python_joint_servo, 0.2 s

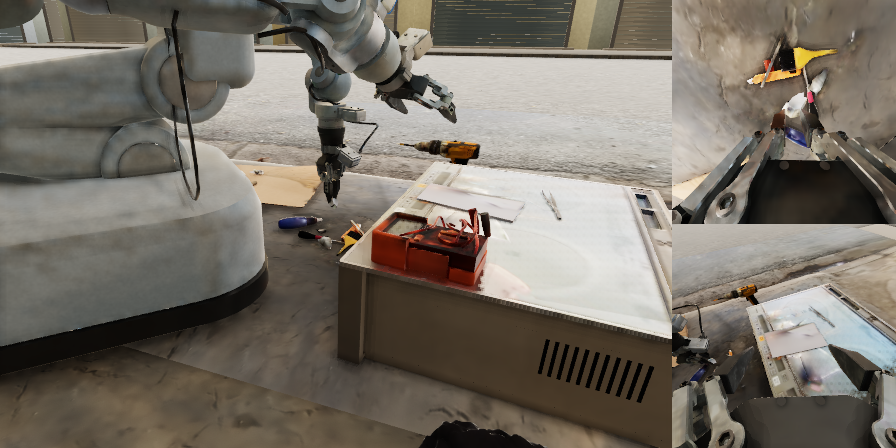R joints -123 68 69 135 29 -28 -28, 298 -323 372, 78 24 -59, 28 -96 -2, 101. L joints -16 -76 108 -98 -112 32 -30, 282 38 105, 0 -1 -100, -89 -46 0, 20. Camera -196 -961 512, 40 82 -40, 90 -44 0
right.servo_j([-2.149, 1.180, 1.212, 2.364, 0.505, -0.480, -0.497])
right.gripper.move(0.101)
left.servo_j([-0.287, -1.328, 1.881, -1.715, -1.950, 0.566, -0.532])
left.gripper.move(0.020)

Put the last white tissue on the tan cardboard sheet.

left.servo_j([-0.338, -1.183, 1.982, -1.794, -1.871, 0.498, -0.474])
left.gripper.move(0.013)
